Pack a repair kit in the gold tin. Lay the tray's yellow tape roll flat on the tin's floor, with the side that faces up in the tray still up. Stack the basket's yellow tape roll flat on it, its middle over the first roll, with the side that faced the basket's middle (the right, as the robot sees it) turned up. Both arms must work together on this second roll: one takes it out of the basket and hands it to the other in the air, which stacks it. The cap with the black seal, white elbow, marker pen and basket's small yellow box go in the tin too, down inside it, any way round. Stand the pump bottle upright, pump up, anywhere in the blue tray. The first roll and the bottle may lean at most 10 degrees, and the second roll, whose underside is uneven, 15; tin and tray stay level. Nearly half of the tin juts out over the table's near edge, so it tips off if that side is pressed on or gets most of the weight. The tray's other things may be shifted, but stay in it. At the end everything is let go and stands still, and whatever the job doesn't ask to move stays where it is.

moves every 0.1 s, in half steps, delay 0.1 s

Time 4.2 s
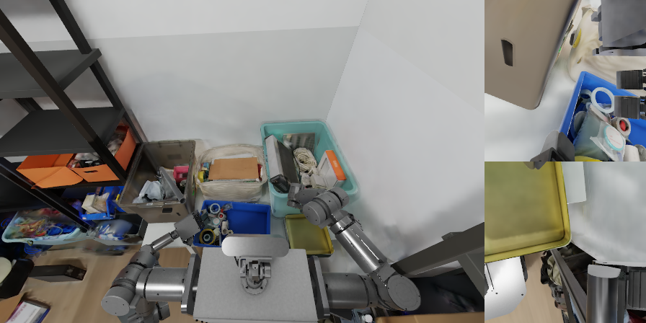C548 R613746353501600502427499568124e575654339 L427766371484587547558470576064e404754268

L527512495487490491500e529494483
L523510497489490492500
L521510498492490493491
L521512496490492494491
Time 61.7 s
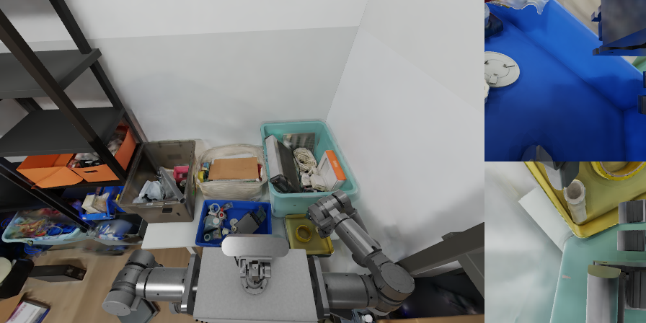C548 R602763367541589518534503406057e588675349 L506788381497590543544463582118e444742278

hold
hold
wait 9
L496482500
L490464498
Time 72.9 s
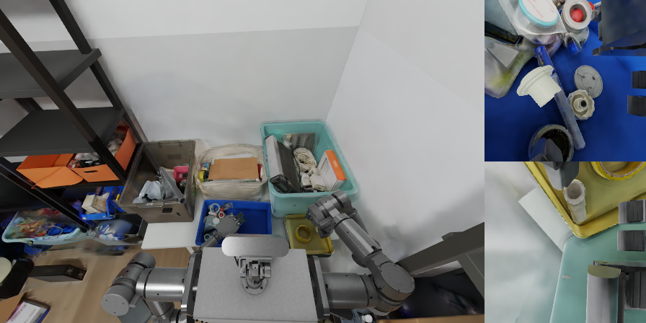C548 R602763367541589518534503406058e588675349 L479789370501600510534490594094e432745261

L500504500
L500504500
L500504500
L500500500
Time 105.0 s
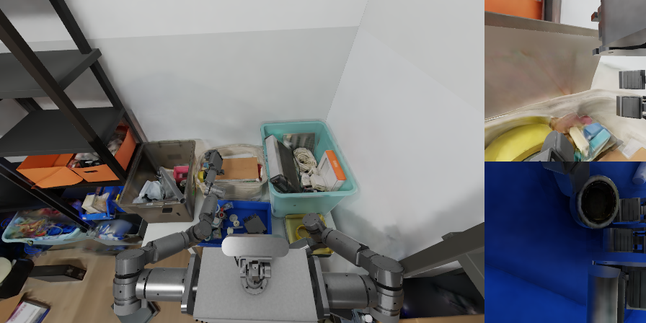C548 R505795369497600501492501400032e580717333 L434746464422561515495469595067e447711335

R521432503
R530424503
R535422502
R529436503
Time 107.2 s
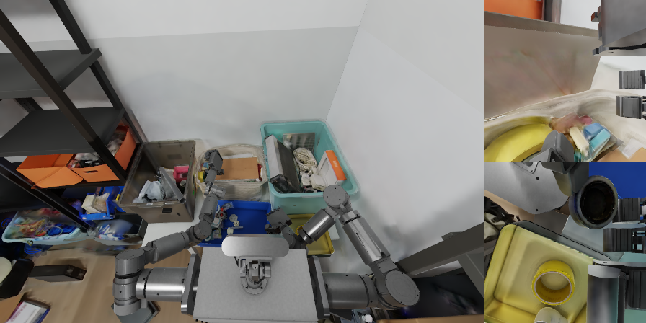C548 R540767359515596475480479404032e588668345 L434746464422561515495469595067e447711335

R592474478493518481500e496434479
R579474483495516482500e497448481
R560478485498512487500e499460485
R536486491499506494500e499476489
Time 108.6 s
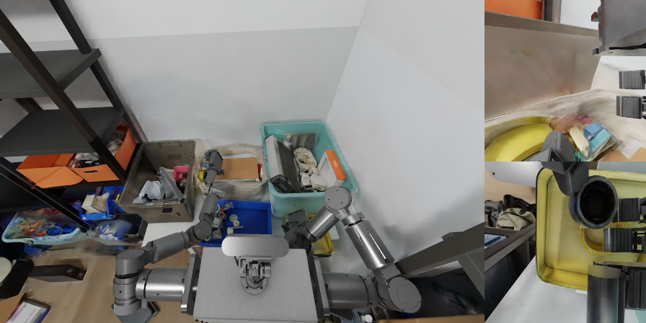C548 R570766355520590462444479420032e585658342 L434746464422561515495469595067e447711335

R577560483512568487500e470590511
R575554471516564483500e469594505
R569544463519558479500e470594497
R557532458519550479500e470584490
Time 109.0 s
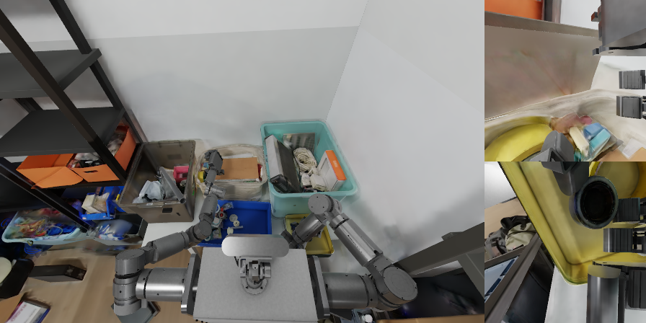C548 R585778351511593465411493455032e579677344 L434746464422561515495469595067e447711335

R541520457518542482500e475570486
R526512462513530487500e480552488
R515506477507516492500e488532490
R506502490503506496500e496512496
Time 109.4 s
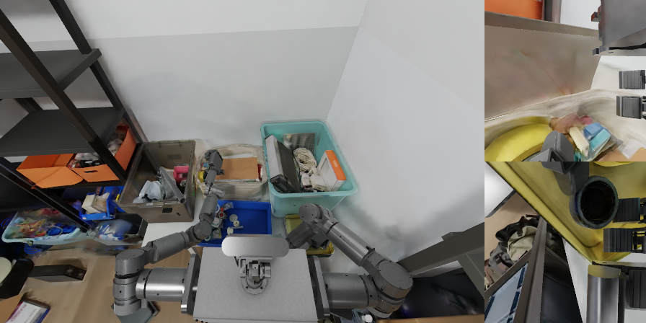C548 R593782344513595473402507480032e574690342 L434746464422561515495469595067e447711335

hold
hold
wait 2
R501512502
R501524502
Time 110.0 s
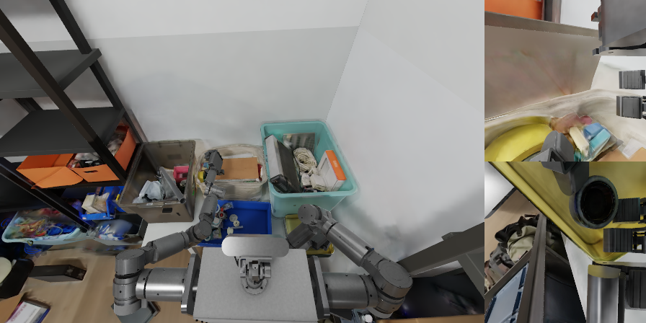C548 R594783343513595473402508482032e574691341 L434746464422561515495469595067e447711335

R500528500
R499526498
R500526500
R500528500
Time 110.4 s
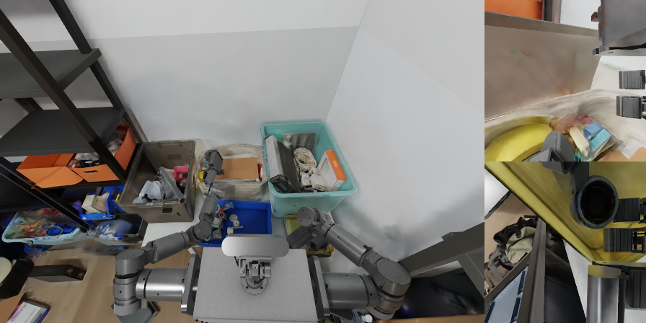C548 R594787343513595473402509483032e574695341 L434746464422561515495469595067e447711335

R500528500499500498500
R500524500
R500522500
R499522498
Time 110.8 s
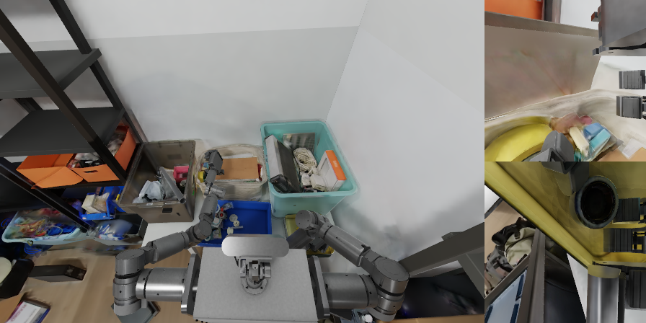C548 R594793343514595473402509483032e573701339 L434746464422561515495469595067e447711335

R499512498500500500526
R500504500500500500526
R500500500500500500513
hold
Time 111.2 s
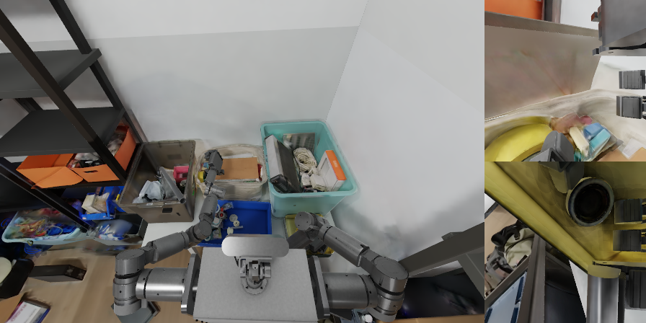C548 R594795343514595473402509483047e573703339 L434746464422561515495469595067e447711335

hold
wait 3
R498474501
R498448501
R494418501500500500487
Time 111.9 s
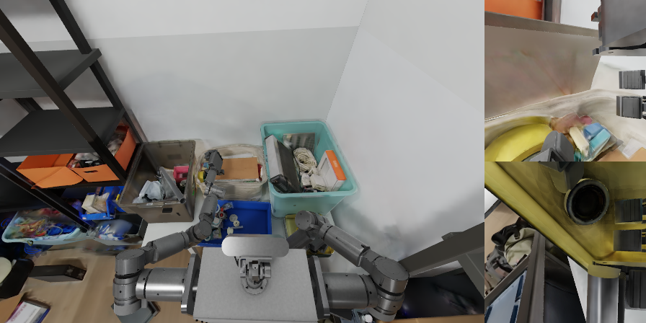C548 R594792343514595473402509482047e573699339 L434746464422561515495469595067e447711335

R489398501500500500487
R490408503502500499496
R492426502502500499495
R494462501
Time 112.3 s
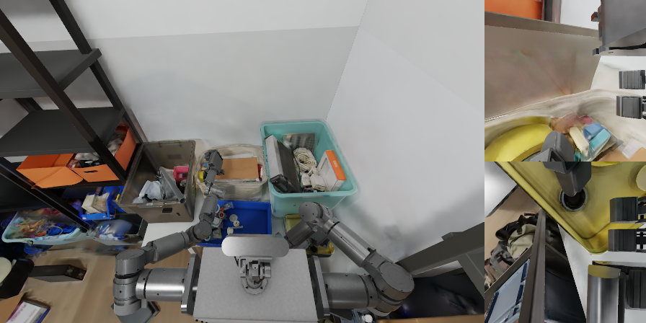C548 R592773343514595473402510482028e573685342 L434746464422561515495469595067e447711335

R499490503
hold
hold
R484506504498496505500e500496500
R437518518492486520500e499484498
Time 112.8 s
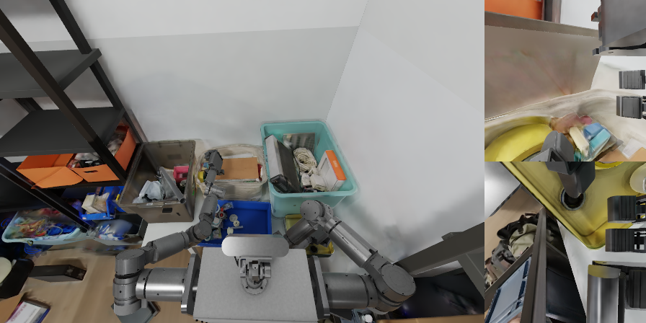C548 R591770343514595473402509482026e572680342 L434746464422561515495469595067e447711335

R378526537489472537500e498470496
R324516556490458547500e495458494
R289490562491446549500e494452492
R278462561497440547500e495450489
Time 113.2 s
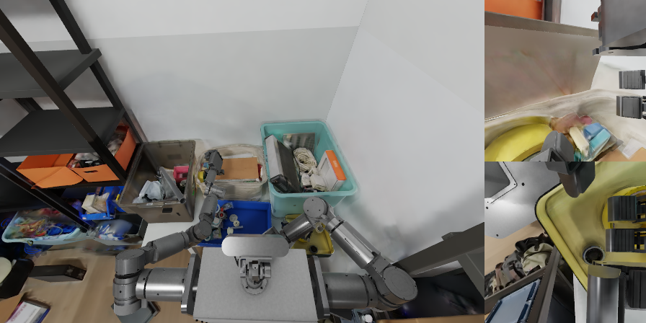C548 R562774351496594466411481458026e571674341 L434746464422561515495469595067e447711335

R294440553505440540500e495454489
R336432538508450529500e495464489
R399450522508468516500e496478493
R462480508505490506500e498492496
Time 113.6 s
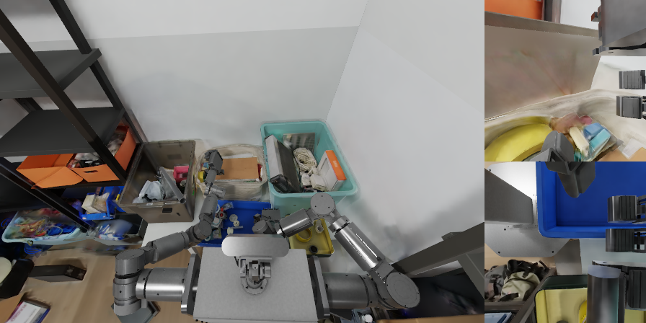C548 R525764360486592463439463430026e570666339 L434746464422561515495469595067e447711335

R492496502
hold
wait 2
R498500501e503502501
R489504505502498504500e502508504
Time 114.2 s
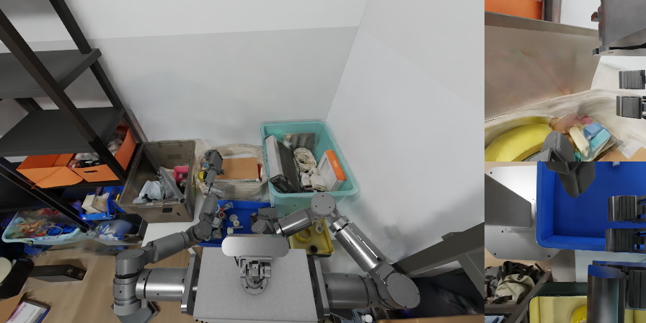C548 R520761361486592465444463426026e570666338 L434746464422561515495469595067e447711335

R479506511503496505500e502516504
R469508518505494506500e500524504
R461512524507492510500e498532505
R454514528510492511500e498540505
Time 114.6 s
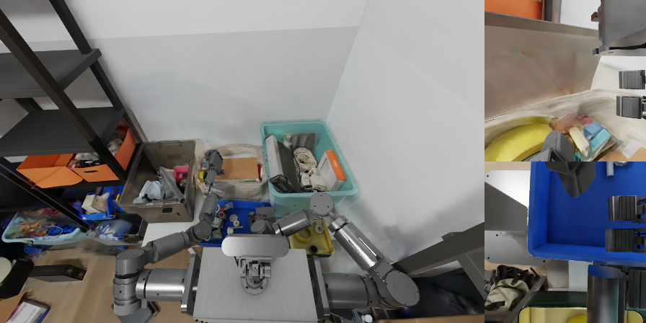C548 R517762364483593467446463424026e570668339 L434746464422561515495469595067e447711335

R451514532510492511500e497548504
R447516533512490510500e499554503
R448518535514490511500e497560499
R451518536516492510500e496562496
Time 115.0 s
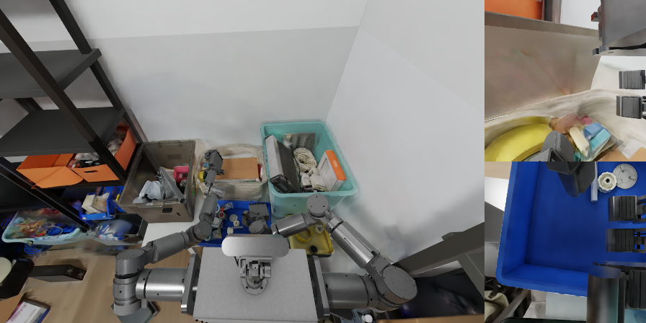C548 R505766371477594474456466417026e570680340 L434746464422561515495469595067e447711335

R455520536518492509500e495564491
R460520536519492506500e496568488
R465522533520492503500e496568484
R472526528521492501500e496568479
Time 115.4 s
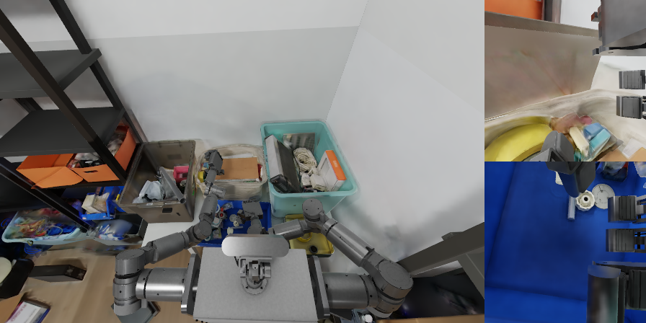C548 R496770379473595485463475411026e569693338 L434746464422561515495469595067e447711335

R478528522521492498500e496568475
R484528517521492496500e497566472
R489530510521492494500e495562469
R493532504520492490500e495560464
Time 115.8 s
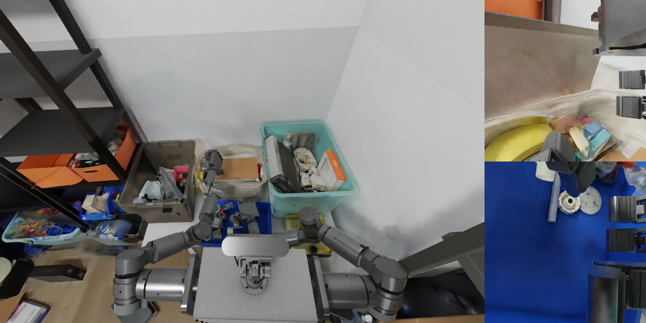C548 R491775384475597499468491406026e568707332 L434746464422561515495469595067e447711335

R495532498519492488500e495556464
R497530495519492488500e495548464
R498532487518492486500e496546462
R500530482515492486500e497540463
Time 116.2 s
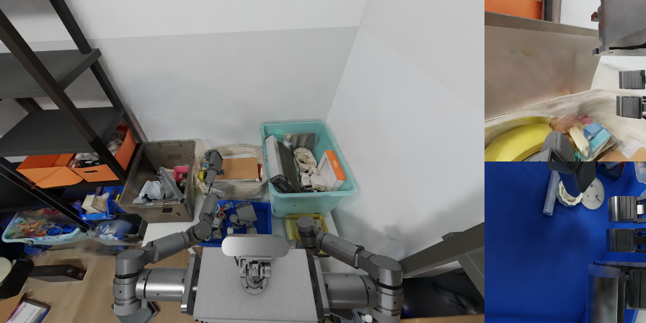C548 R490781384483598511474507404027e567718325 L434746464422561515495469595067e447711335

R499528480513492487500e499534467
R499526480512492487500e498528470
R499522480510492488500e499524476
R501518484506494490500e501518479
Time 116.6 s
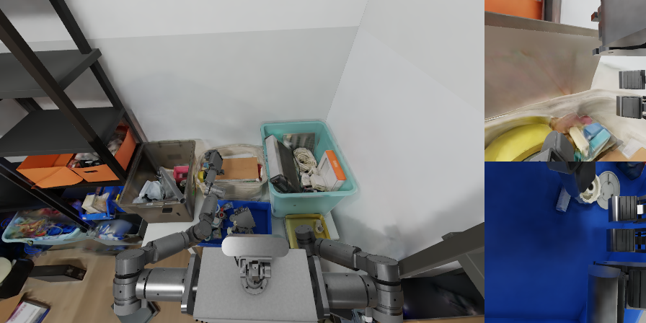C548 R490787380492598520481518404027e566725318 L434746464422561515495469595067e447711335

R501512488504496494500e500512487
R501506493e500508491
R501502497e499504494
hold
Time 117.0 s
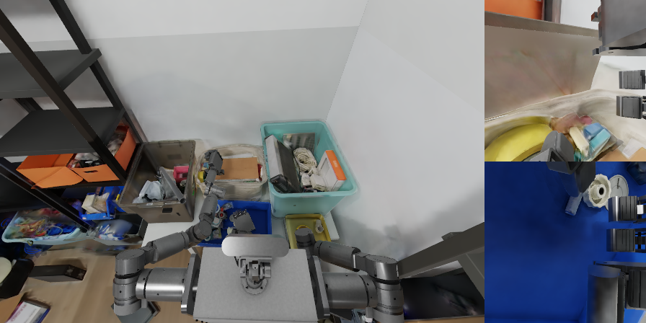C548 R489789378495597522484521404027e566727315 L434746464422561515495469595067e447711335

hold
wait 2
R503502501501498497500
R503504501
R504504500499498498500
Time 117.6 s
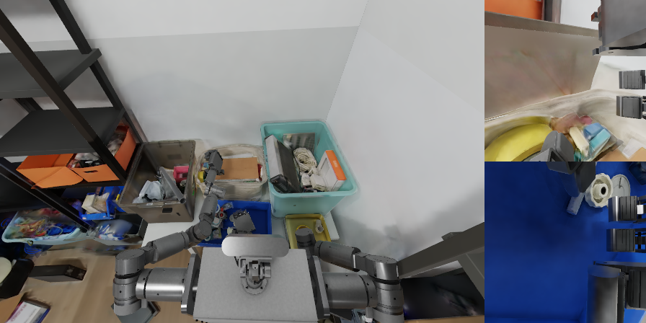C548 R490789377495597522485521404027e566728315 L434746464422561515495469595067e447711335

R504502500499496498500
R504504500499496498500
R504504500498498496500
R504502503496498497500
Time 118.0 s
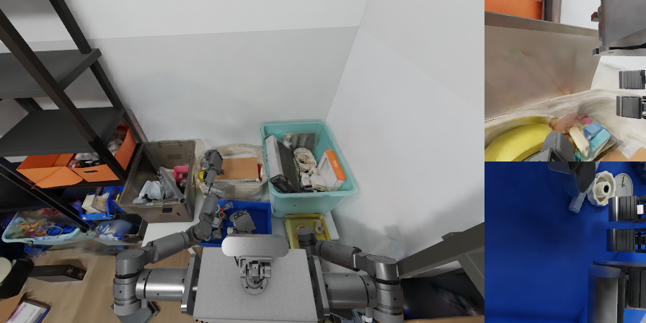C548 R490790377496597522487521403027e568728316 L434746464422561515495469595067e447711335

R503502501e516510501
R505502502499496498500e517512498
R504504500
R505504502499496498500
